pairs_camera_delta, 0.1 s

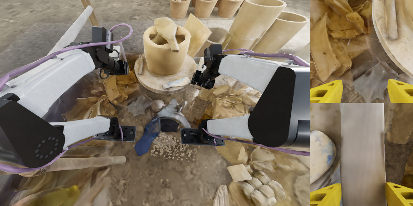R 254 -109 581, 9 11 99, 93 34 -13, 48. L -184 -174 537, 2 -12 99, 100 -4 -3, 50. Camera 737, -3 -46 -89

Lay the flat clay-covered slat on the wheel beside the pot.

R: position x=+1 y=-56 z=+17 rotation rx=+3.5 ry=-5.1 rz=-7.6 grip=-43 | L: position x=-2 y=+1 z=-3 rotation rx=+0.1 ry=+0.4 rz=+0.5 grip=+1
